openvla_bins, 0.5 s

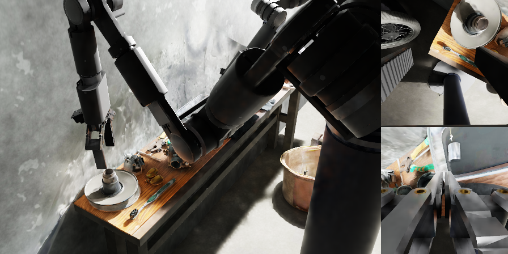R 70 -64 1351, -57 77 28, 61 17 77, 3. L -189 66 957, 5 84 55, 7 -55 83, 74. Camera 774, 0 -84 -55

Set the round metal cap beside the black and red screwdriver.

132 140 117 74 169 122 0 133 125 145 134 141 136 252
